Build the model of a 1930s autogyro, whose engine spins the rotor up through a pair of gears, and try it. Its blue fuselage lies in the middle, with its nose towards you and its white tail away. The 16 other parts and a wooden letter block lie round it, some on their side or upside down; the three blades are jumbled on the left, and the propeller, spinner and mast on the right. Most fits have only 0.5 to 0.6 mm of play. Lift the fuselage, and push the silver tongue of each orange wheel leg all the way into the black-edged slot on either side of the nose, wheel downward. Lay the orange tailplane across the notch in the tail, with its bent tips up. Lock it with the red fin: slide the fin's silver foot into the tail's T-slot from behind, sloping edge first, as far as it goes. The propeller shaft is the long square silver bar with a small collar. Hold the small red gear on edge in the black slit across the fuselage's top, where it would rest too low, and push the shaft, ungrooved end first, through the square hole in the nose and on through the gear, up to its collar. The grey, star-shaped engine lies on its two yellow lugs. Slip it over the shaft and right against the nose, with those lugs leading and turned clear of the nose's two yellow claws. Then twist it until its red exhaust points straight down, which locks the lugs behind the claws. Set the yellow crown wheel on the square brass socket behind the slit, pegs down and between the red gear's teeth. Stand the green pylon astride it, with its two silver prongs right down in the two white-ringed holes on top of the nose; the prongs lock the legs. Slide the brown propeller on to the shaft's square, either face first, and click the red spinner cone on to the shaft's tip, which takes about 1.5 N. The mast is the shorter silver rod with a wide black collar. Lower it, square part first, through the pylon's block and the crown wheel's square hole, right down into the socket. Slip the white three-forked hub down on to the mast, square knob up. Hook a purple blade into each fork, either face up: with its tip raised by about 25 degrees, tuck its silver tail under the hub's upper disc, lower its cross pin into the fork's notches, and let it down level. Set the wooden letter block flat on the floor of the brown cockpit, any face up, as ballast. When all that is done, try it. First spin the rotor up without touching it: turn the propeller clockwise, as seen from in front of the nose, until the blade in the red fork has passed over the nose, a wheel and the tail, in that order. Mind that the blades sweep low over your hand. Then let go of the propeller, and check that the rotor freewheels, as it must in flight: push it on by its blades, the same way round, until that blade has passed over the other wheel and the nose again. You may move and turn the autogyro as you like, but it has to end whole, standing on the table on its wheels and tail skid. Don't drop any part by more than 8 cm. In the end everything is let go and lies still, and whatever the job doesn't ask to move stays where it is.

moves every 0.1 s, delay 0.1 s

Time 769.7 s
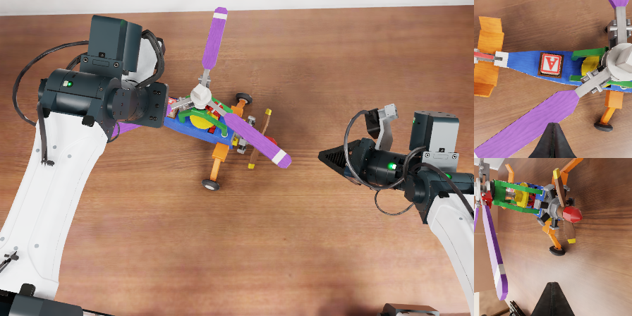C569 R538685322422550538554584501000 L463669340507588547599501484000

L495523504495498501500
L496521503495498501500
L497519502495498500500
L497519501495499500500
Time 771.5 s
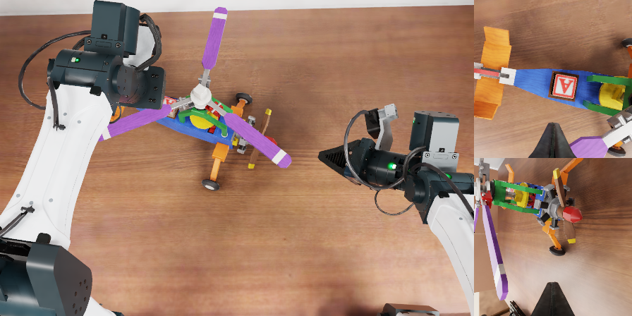C569 R538685322422550538554584501000 L460678350505590544599501488000

L500524491
L503513480499501501500
L505500473501502500500
L510488469504504500500
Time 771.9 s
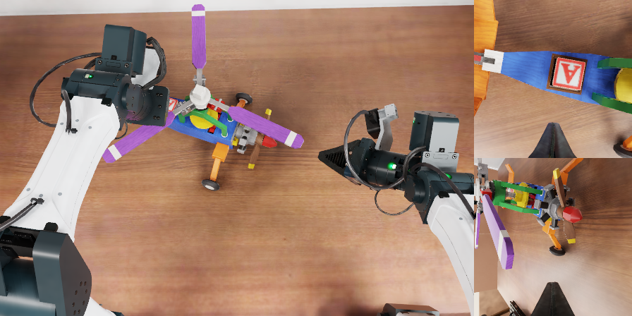C569 R538685322422550538554584501000 L459689345504592539599501488000

L517483469505506499500
L521485473505507500500
L521489477503507500500
L518491482503507500500
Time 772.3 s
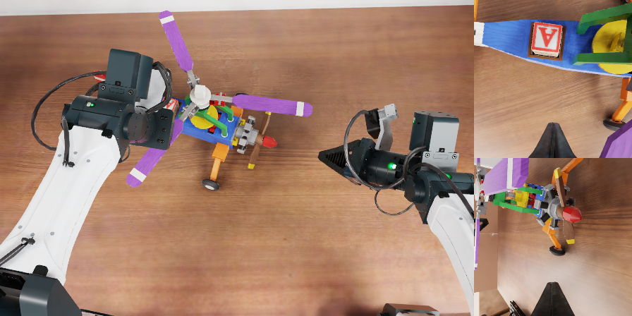C569 R538685322422550538554584501000 L464688335507591540598501482000

L516491485503506500500
L516491487503505500500
L517490488503506500500
L513481490503505500500
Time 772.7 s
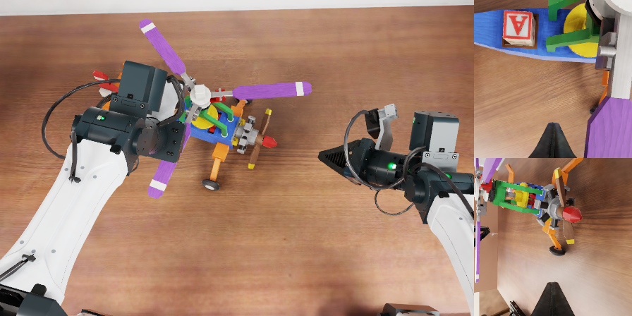C569 R538685322422550538554584501000 L469688331509591539597501475000

L510471492503503500500
L507459496504502500500
L507447504507501498500
L505455506508501498500
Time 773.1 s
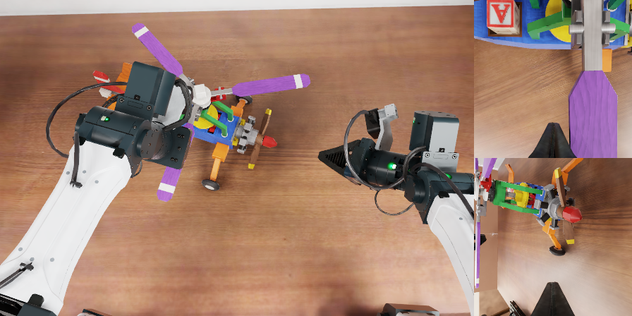C569 R538685322422550538554584501000 L471682327510593536596501472000

L504469504506500499500
L503480501504500499500
L503482502505500499500
L503483503505501499500
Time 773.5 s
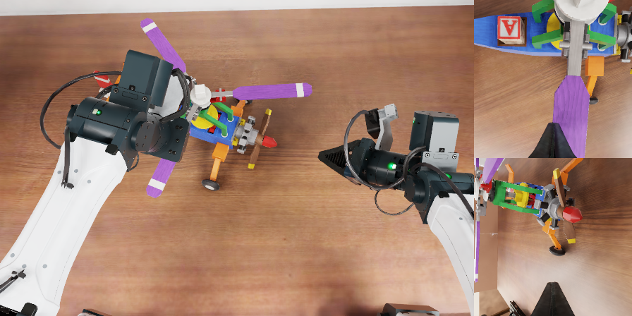C569 R538685322422550538554584501000 L471678328510592537596501472000

L504483502505501499500
L503485502504501499500
L502489500503500500500
L500494500
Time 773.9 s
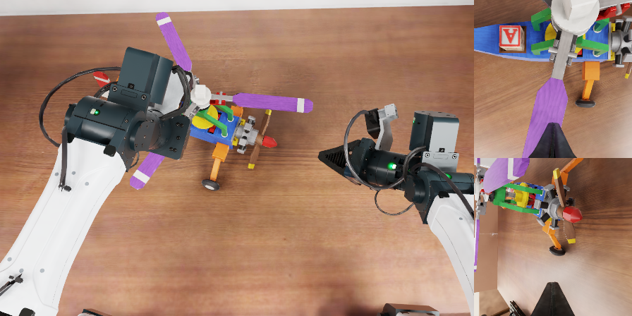C569 R538685322422550538554584501000 L472675329511591540596501472000

L500498499
hold
hold
hold
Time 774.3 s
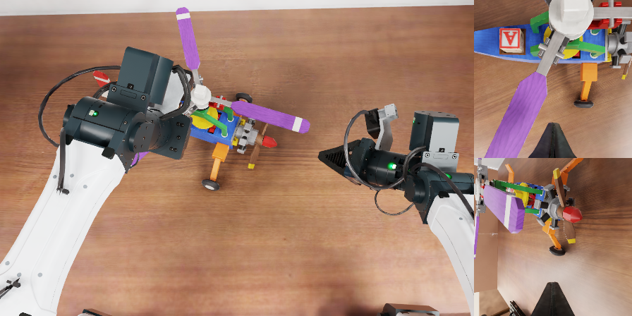C569 R538685322422550538554584501000 L472674329512591541596500472000

hold
hold
hold
hold
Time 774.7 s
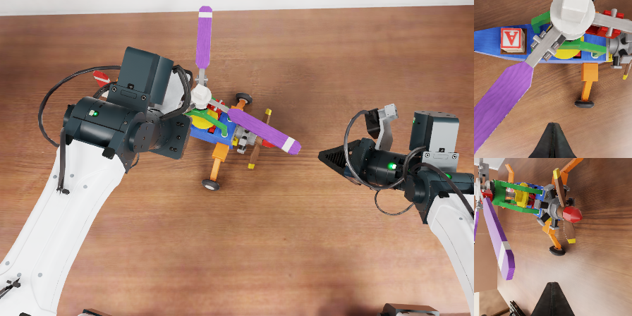C569 R538685322422550538554584501000 L472674329511591541596501472000

hold
hold
hold
hold
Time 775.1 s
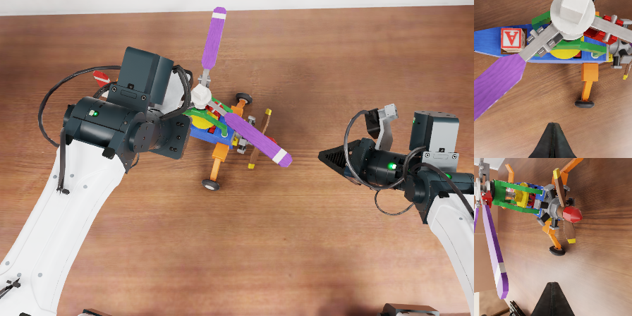C569 R538685322422550538554584501000 L472674329511591541596501472000

hold
hold
L492490509500497500500
L484479518500494500500
L480487527501493500500
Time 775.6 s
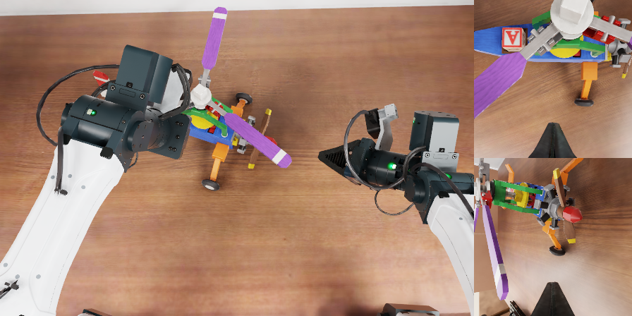C569 R538685322422550538554584501000 L472671329511590542596501473000

L478505528499492500500
L481519522496494501500
L486517520497495500500
L489515517498496500500
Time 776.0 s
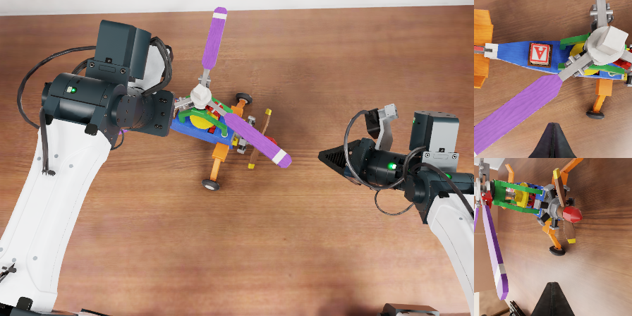C569 R538685322422550538554584501000 L465669336507590543598501481000

L492515514498497500500
L493516512
L493517511
L493518511498498500500
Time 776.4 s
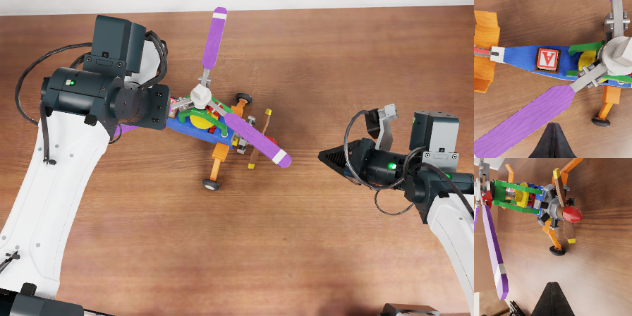C569 R538685322422550538554584501000 L463670339507590544599501483000

L493519510498498500500
L493522508496498500500
L494523504495498500500
L495523503495499501500
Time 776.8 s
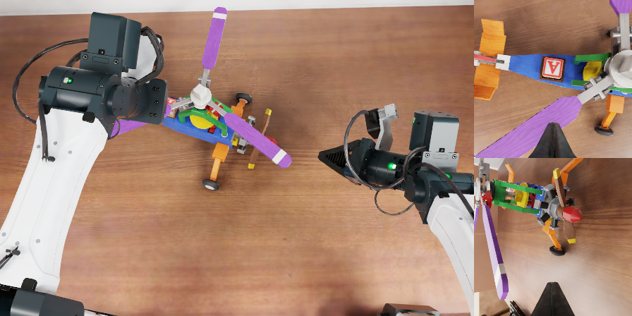C569 R538685322422550538554584501000 L462670341506588546599501485000

L496521501495499501500
L496521501495499501500
L496521500495499501500
L496521500495499501500
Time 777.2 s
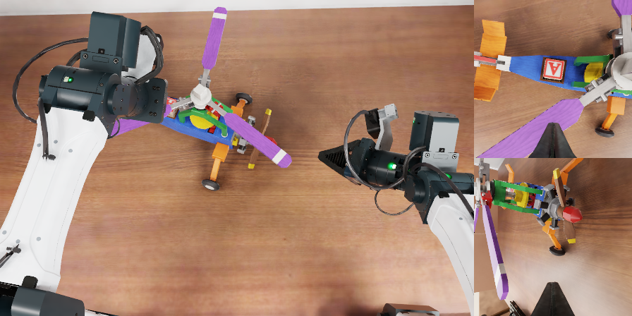C569 R538685322422550538554584501000 L462670342506588546599501485000

L496519500495500501500
L497512501497500500500
L499505500
hold
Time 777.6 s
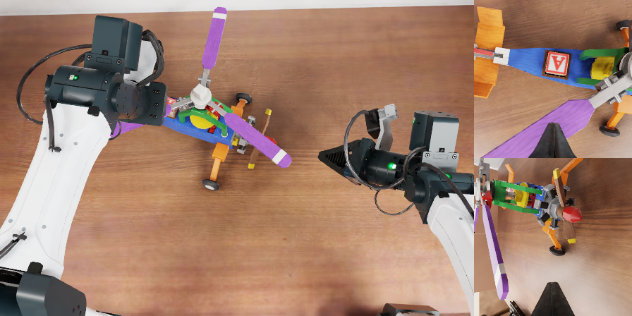C569 R538685322422550538554584501000 L461675342505590543599501486000

hold
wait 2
L498488510500499500500
L496478520
L496491526
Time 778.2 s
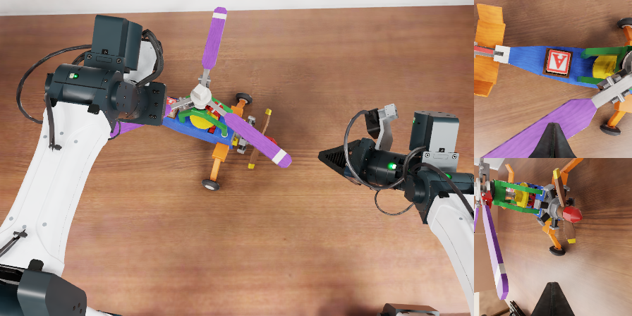C569 R538685322422550538554584501000 L461675342504591541599501487000

L498510524503499500500
L500523513
L500531503
L500530494
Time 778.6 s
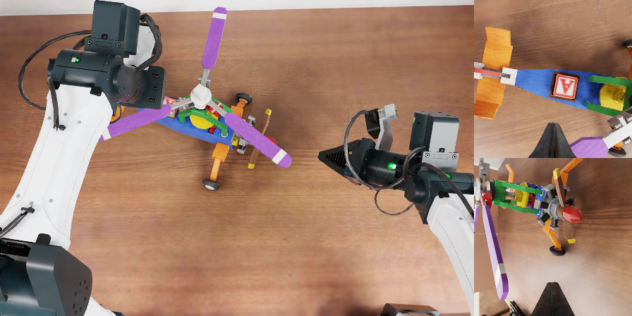C569 R538685322422550538554584501000 L460677350504590544599501488000

L500525490
L503514480499502500500
L506501473
L511490468503505499500
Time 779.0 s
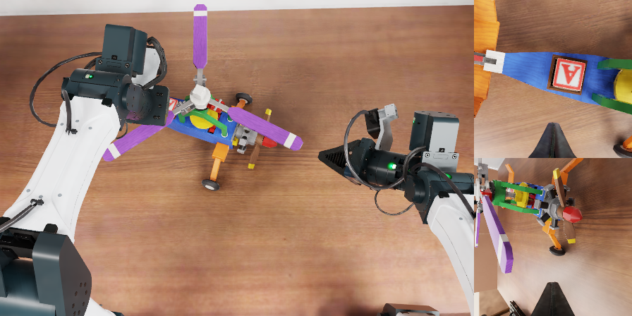C569 R538685322422550538554584501000 L459689345503592539599501488000

L517485469505507499500
L521488472504508499500
L522491476502508499500
L520493482502507499500
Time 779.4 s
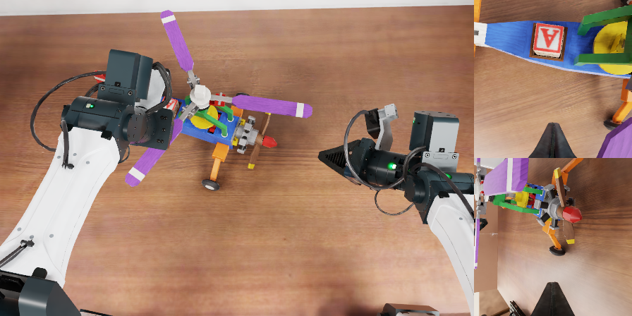C569 R538685322422550538554584501000 L464687335506591541598501482000

L518493485502507499500
L517492486502506499500
L517491487502506499500
L515482489502506499500
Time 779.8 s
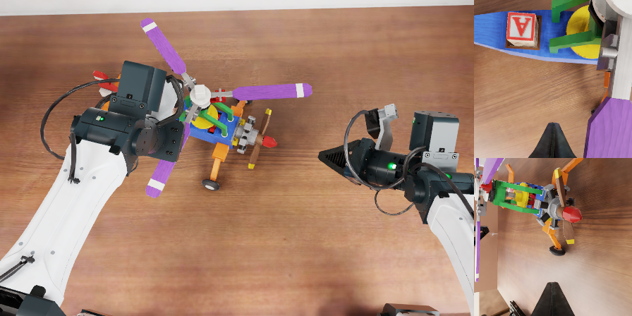C569 R538685322422550538554584501000 L468687331509591540597501476000

L512474491502504499500
L509462495502503499500
L508449502505502498500
L507457505506501498500
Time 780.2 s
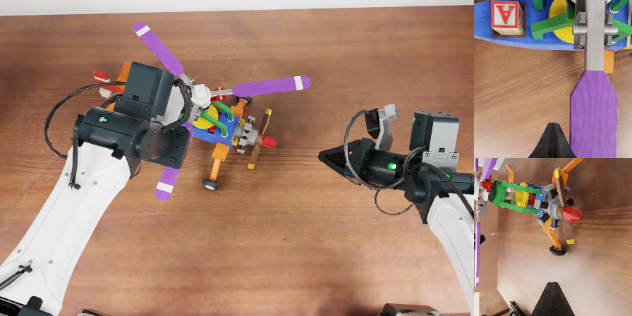C569 R538685322422550538554584501000 L470681328509592537596501473000

L506472504506501498500
L505484501504501499500
L505486500503501499500
L505486500503501499500
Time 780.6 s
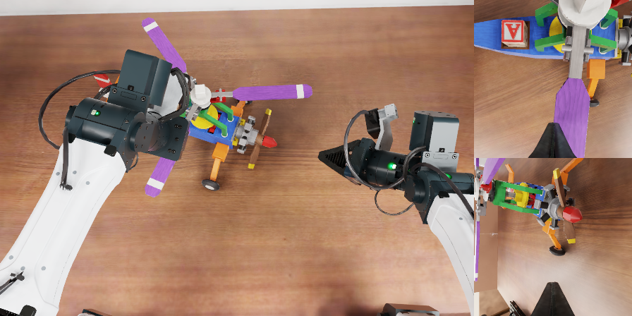C569 R538685322422550538554584501000 L471678329510592539596501473000

L505486500503501499500
L503487501503501499500
L501490501
L501493500
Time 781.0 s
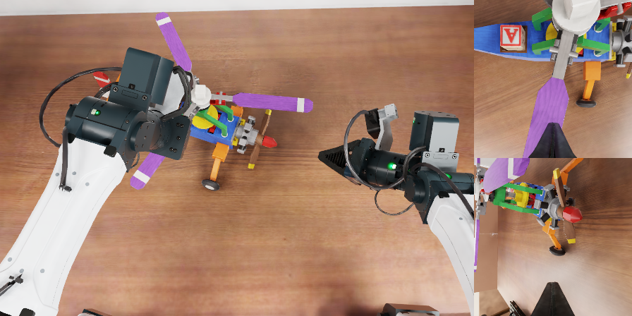C569 R538685322422550538554584501000 L472675329511591540596501472000

L501497500
hold
hold
hold
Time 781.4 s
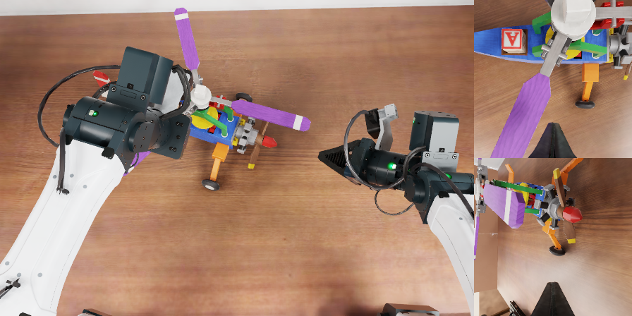C569 R538685322422550538554584501000 L472674329511590541596501472000

hold
hold
hold
hold
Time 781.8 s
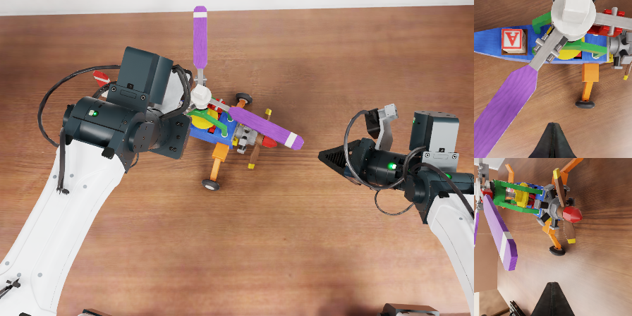C569 R538685322422550538554584501000 L472674329511590541596501472000

hold
hold
hold
hold
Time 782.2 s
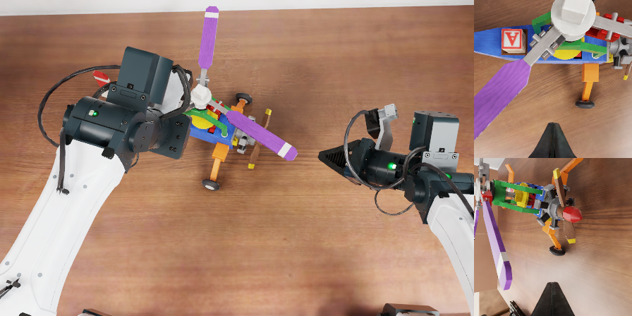C569 R538685322422550538554584501000 L472674329511590541596501472000

hold
hold
L491490509500497500500
L483479519500494500500
L479486528501492500500
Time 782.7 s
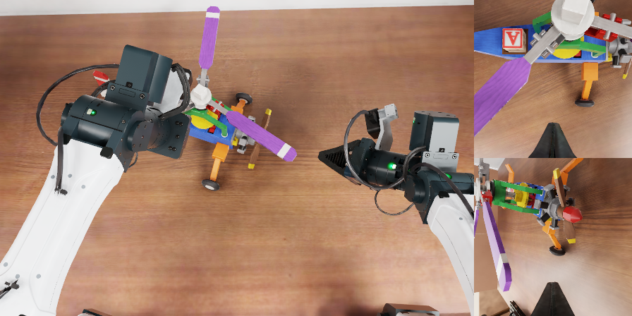C569 R538685322422550538554584501000 L471669330511590543596501473000

L478504528499492500500
L481517522496493501500
L485515520497495501500
L488513517499496500500
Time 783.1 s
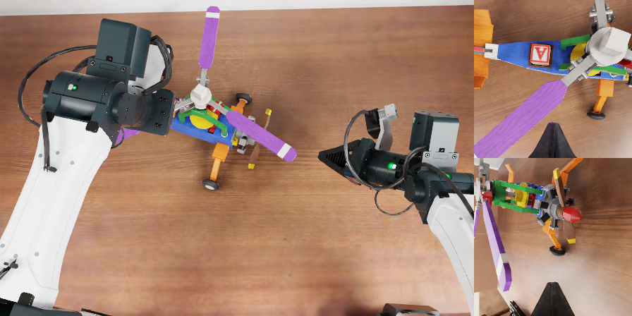C569 R538685322422550538554584501000 L465669337507590542598501481000

L490512514500497500500
L491514511499497500500
L492518509497497500500
L492521508496498501500
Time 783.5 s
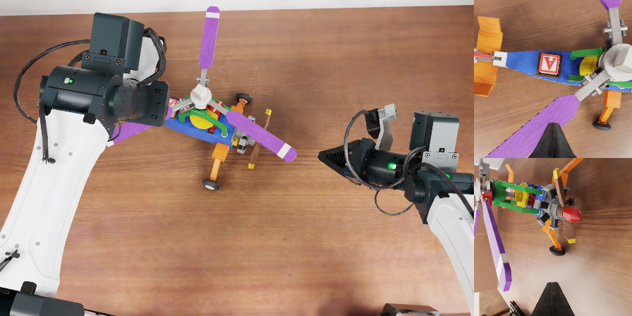C569 R538685322422550538554584501000 L463669340507589545599501483000

L492522508496497501500
L492522507496497500500
L493520504496498500500
L493520502496498501500
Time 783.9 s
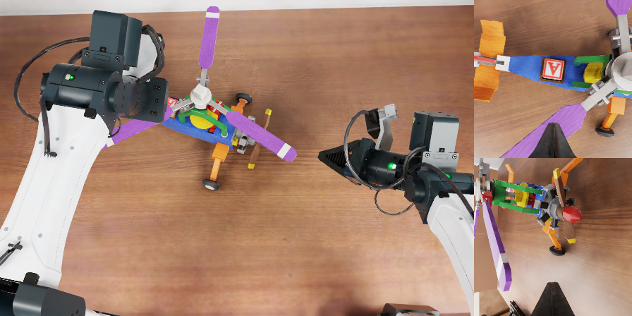C569 R538685322422550538554584501000 L462670342506589546599501485000

L495520501495499501500
L495520500495499501500
L495520500495499501500
L495520500495499501500
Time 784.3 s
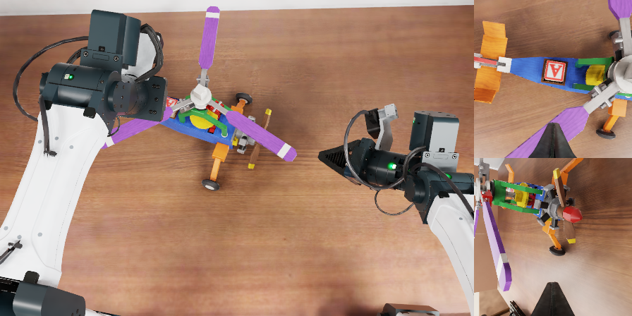C569 R538685322422550538554584501000 L462671342506589546599501485000

L496517500496499501500
L497510500
L499503500
hold
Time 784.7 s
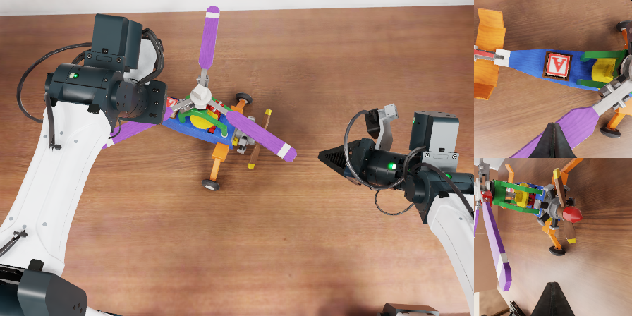C569 R538685322422550538554584501000 L461675342505590543599501486000

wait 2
L498504510500499500500
L496508520500498500500
L496516518
L498516513
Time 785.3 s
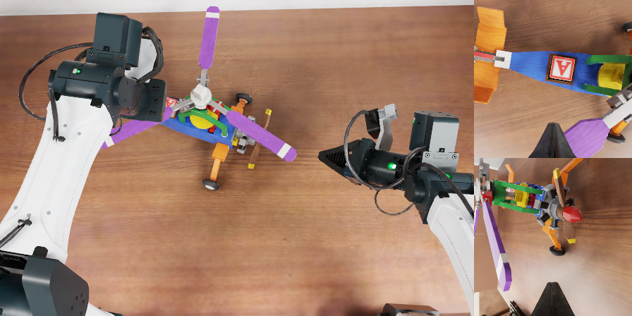C569 R538685322422550538554584501000 L460679345504591541599501487000

L501513501
L501518490
L504509480500502500500
L508497473501504499500
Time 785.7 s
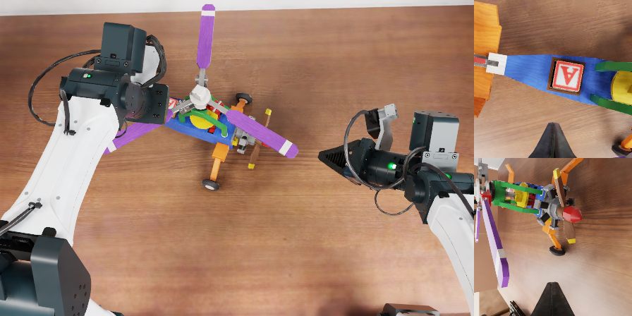C569 R538685322422550538554584501000 L459689345504592539599501488000

L513486470504505499500
L519483471505507499500
L522486474504508499500
L521490478503508499500
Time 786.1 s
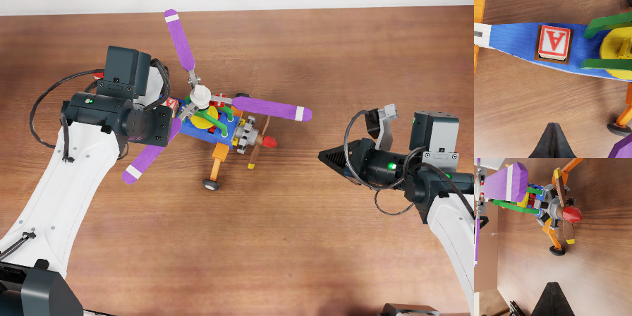C569 R538685322422550538554584501000 L462688337505591540599501484000

L519492483502507499500
L518491486502507499500
L517490487503506499500
L517489487503506499500
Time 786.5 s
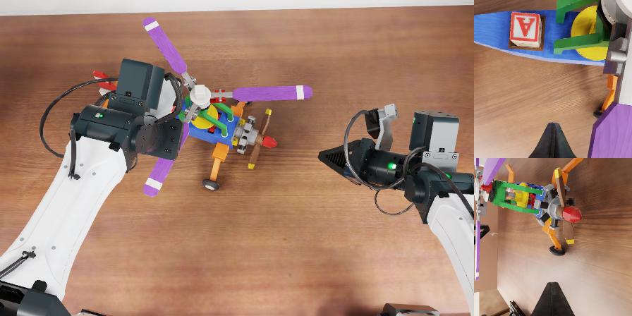C569 R538685322422550538554584501000 L468688332508591540597501477000

L514479489503505499500
L511470492502504499500
L507459496503503499500
L508448504506502498500
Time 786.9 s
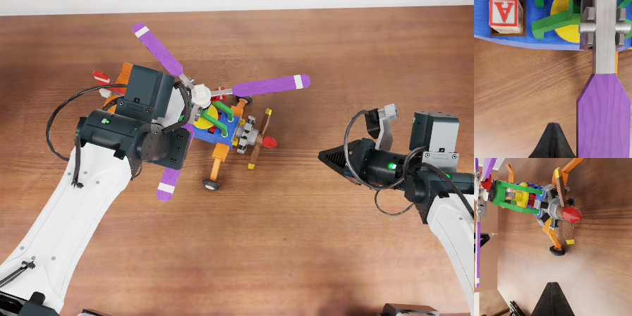C569 R538685322422550538554584501000 L470686327509593536596501473000

L507458505507502498500
L507472503506502498500
L505483500504501499500
L505484500503501499500
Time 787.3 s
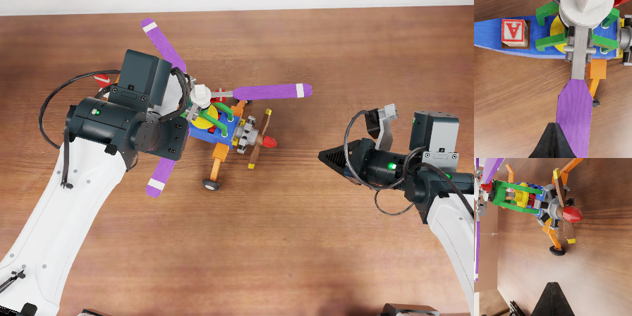C569 R538685322422550538554584501000 L471678329510592539596501473000

L505484500503501499500
L505484501504501498500
L504487501504501499500
L502491500
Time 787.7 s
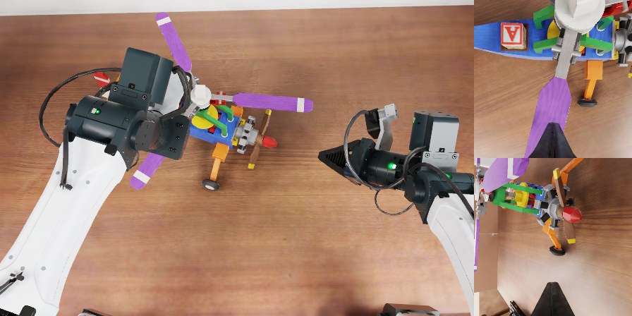C569 R538685322422550538554584501000 L471676329510591539596501472000

L502492500
L500495500
L500498499
hold
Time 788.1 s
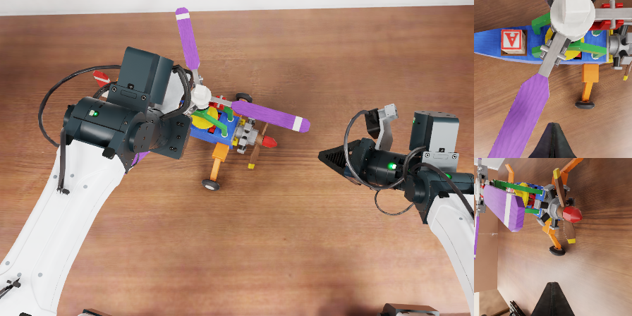C569 R538685322422550538554584501000 L472674329511590542596501472000

hold
hold
hold
hold
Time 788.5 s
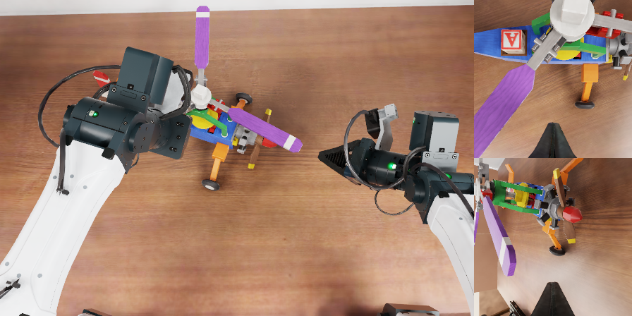C569 R538685322422550538554584501000 L472674329511590542596501471000

hold
hold
hold
hold
